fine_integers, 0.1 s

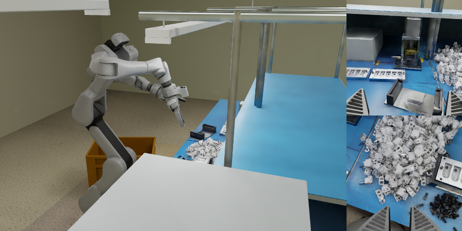R 471 -112 207, 32 15 -93, 30 -95 -5, 29. L 337 260 199, 93 0 -36, 1 -100 2, 119. Camera 993 -1658 848, -33 88 -34, 94 35 0
47052,-11240,20714,-29566,-4410,-5266,2928,33655,26015,19935,25776,350,17695,11913

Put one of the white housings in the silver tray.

47227,-10256,20691,-29652,-4278,-5092,3016,33655,26016,19935,25776,350,17695,11913
